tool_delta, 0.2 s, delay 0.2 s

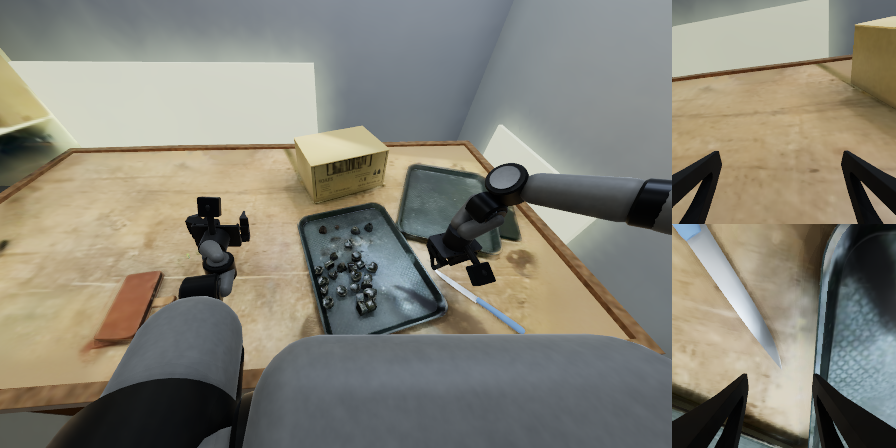R 279 498 334, 1 100 1, -97 1 -25, 47. L -296 419 437, -15 12 98, 98 15 13, 89. Base. Camera 550, 0 72 69, 100 0 0

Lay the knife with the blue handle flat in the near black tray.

R550471504500500479501 L500500500 B500500500
